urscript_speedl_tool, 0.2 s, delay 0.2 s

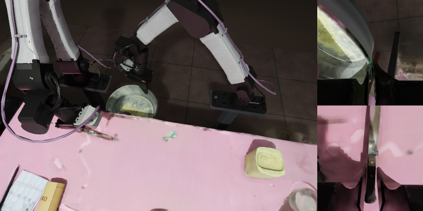R -272 606 251, 37 92 -14, -23 -6 -97, 18. L -60 698 471, -13 96 -27, 45 30 84, 6. Camera 637, 0 87 49, 100 0 0

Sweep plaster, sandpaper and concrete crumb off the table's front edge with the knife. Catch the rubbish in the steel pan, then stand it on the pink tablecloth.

speedl(in_tool([0.008, -0.122, -0.004, -0.03, -0.07, -0.01]), a=5) # right
rq_move(255) # right
speedl(in_tool([0.000, 0.000, 0.000, 0.00, 0.00, 0.00]), a=5) # left
rq_move(255) # left
